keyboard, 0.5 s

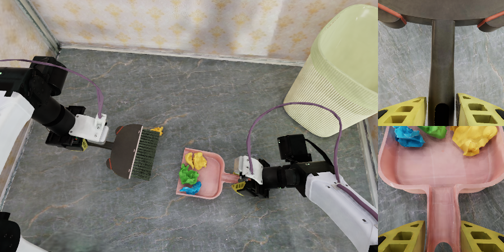R 134 710 127, -75 66 5, 17 11 98, 25. L -275 605 214, 14 99 -7, -13 -5 -99, 23. Camera 757, 0 92 39, 100 0 0

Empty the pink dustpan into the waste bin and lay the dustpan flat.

R> a1 x25 L> x23
